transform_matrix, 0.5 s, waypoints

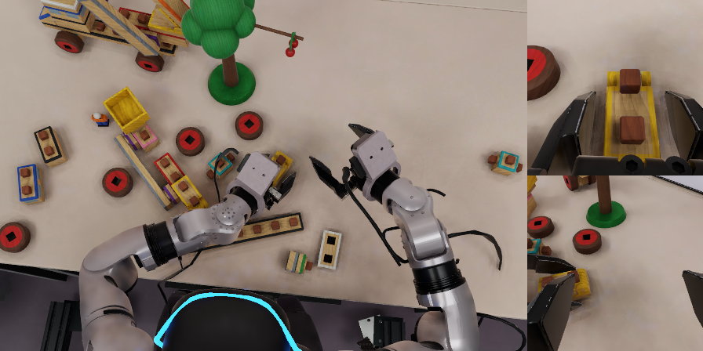R 361 -122 109, 65 65 -38, 71 -71 0, 80. L 342 -35 26, 74 -47 -49, -53 -85 1, 53. Camera 75 -31 917, 27 2 -96, 9 -100 0
right matrix: 0.271 0.706 0.655 0.361 0.268 -0.709 0.653 -0.122 0.924 -0.001 -0.382 0.109; gripper: 0.080
left matrix: 0.419 -0.531 0.737 0.342 -0.256 -0.847 -0.465 -0.035 0.871 0.006 -0.491 0.026; gripper: 0.053

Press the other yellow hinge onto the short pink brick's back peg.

right matrix: 0.271 0.706 0.654 0.361 0.269 -0.708 0.653 -0.121 0.924 -0.002 -0.382 0.109; gripper: 0.081
left matrix: 0.413 -0.530 0.741 0.346 -0.257 -0.848 -0.463 -0.037 0.874 0.001 -0.486 0.025; gripper: 0.000
